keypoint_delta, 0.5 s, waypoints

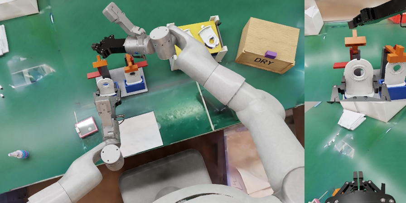R -193 856 398, -89 43 17, 33 34 88, 3. L -160 922 267, -16 29 94, 99 0 17, 53. Camera 1036, 0 97 23, 100 0 0

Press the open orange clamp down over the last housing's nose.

R500500500502502504499499496 L500505524449503492530503503
